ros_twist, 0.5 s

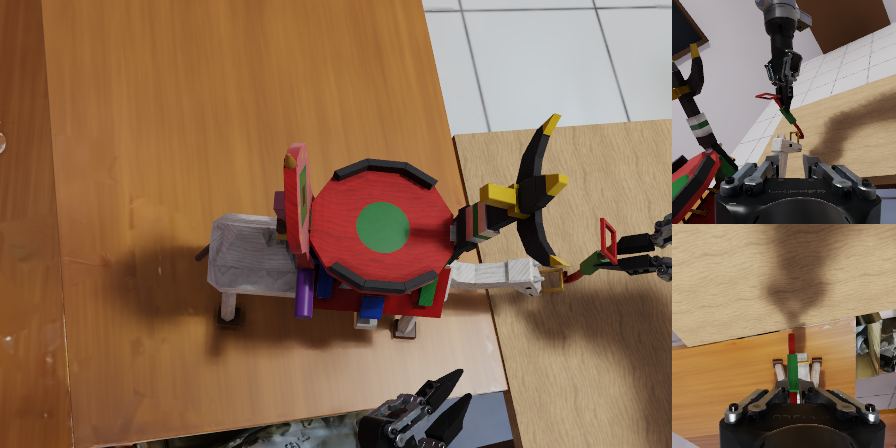R 513 -187 155, 10 66 -74, -99 17 1, 11. L 382 -3 192, 61 -73 -32, -74 -39 -55, 26. Camera 294 213 872, 34 -16 -93, -6 -99 14

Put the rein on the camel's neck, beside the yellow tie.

right_twist: {linear: {x: -0.017, y: 0.004, z: 0.010}, angular: {x: -0.04, y: 0.00, z: 0.11}}
right_gripper: {position: 0.000}
left_twist: {linear: {x: 0.000, y: 0.000, z: 0.000}, angular: {x: 0.00, y: 0.00, z: 0.00}}
left_gripper: {position: 0.027}
